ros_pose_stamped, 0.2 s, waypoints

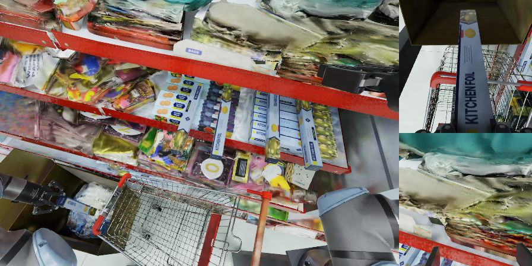R 374 -313 1450, 85 2 -53, 0 -100 -3, 87. L 347 507 781, -17 -55 -82, 96 -28 0, 33. Camera 130 -12 1675, 50 -10 -86, -11 -99 5
right_pose: {position: {x: 0.3735, y: -0.3127, z: 1.4500}, orientation: {x: -0.874, y: 0.007, z: -0.485, w: 0.015}}
right_gripper: {position: 0.0873}
left_pose: {position: {x: 0.3470, y: 0.5067, z: 0.7814}, orientation: {x: 0.764, y: 0.571, z: -0.242, w: 0.180}}
left_gripper: {position: 0.0333}

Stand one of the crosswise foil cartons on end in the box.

left_pose: {position: {x: 0.3189, y: 0.5069, z: 0.7436}, orientation: {x: 0.763, y: 0.571, z: -0.243, w: 0.180}}
left_gripper: {position: 0.0004}
